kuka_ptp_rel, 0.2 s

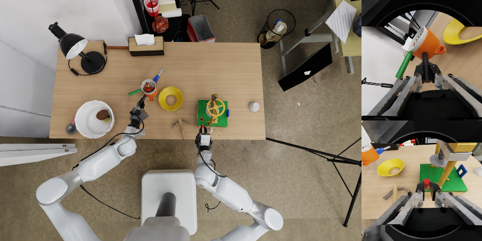R joints -17 31 -23 124 97 -22 66, 566 -237 133, 84 -5 -55, -6 -100 0, 15. L joints -31 -53 94 -91 -67 12 -38, 731 115 100, 93 -18 -32, -36 -61 -70, 16. Camera 474 -110 1127, 13 0 -99, -2 -100 0

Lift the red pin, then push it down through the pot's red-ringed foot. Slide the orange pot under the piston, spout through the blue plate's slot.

R: GRIP(0.0)
L: PTP_REL {A1 -1.57, A2 2.05, A3 2.34, A4 1.43, A5 5.38, A6 -6.01, A7 8.56}
L: GRIP(0.0)
